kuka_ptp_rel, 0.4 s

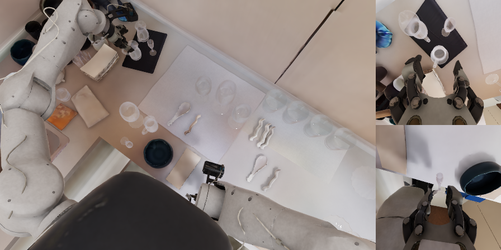R joints 43 -84 -52 -129 88 34 5, 211 -83 79, -3 0 -100, 36 -93 -1, 34. L joints 31 -34 -50 -50 26 -40 -62, 523 534 112, 37 -17 -91, -40 -92 0, 71. Camera 202 -4 955, 21 15 -97, 59 -81 0

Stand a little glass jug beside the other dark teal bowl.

R: PTP_REL {A1 1.36, A2 0.52, A3 0.54, A4 -0.66, A5 0.24, A6 0.27, A7 0.85}
R: GRIP(51.7)
L: PTP_REL {A1 -2.08, A2 -6.75, A3 2.58, A4 10.65, A5 7.22, A6 -2.69, A7 7.54}
L: GRIP(72.0)
